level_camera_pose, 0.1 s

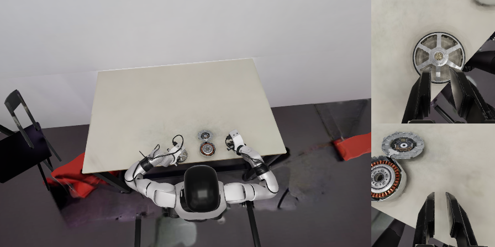R 231 1046 439, -35 69 63, 88 1 48, 16. L -69 1055 367, 27 87 41, 72 9 -69, 23. Camera 1114, -2 88 48, 100 2 0
R558761360465569563588501548016 L483764342527587541572509431023

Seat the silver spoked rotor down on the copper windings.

L482764342531585542571508430023
